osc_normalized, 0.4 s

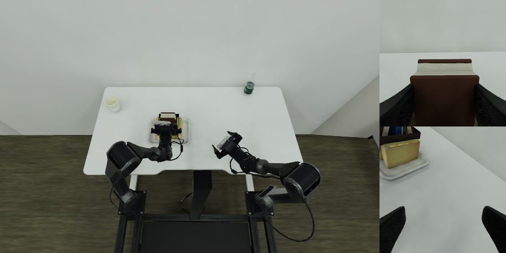R 284 -130 123, 77 40 -50, 60 -73 33, 99. L 378 150 150, 97 0 -26, 1 -100 1, 65. Camera -161 32 1033, 50 0 -87, 1 -100 1

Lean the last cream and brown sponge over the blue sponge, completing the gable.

[0.000, 0.000, 0.000, 0.000, 0.000, 0.000, -1.00, -0.002, -0.003, 0.001, 0.000, 0.000, 0.000, 0.52]
